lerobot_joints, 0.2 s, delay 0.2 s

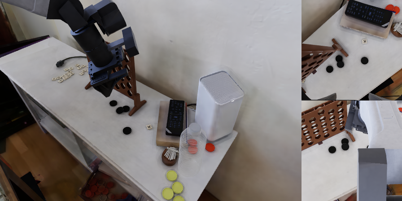R joints -21 122 93 -42 -1 15, 422 -147 189, 33 -11 -94, -56 -82 -10, 62. Camera 192 -574 573, 51 51 -69, 70 -71 -1
{"j1.pos": -20.9, "j2.pos": 121.6, "j3.pos": 93.4, "j4.pos": -41.5, "j5.pos": -0.7, "j6.pos": 14.5, "grip.pos": 84}

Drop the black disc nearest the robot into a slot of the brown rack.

{"j1.pos": -24.3, "j2.pos": 142.1, "j3.pos": 114.4, "j4.pos": -53.5, "j5.pos": -0.2, "j6.pos": 22.0, "grip.pos": 80}
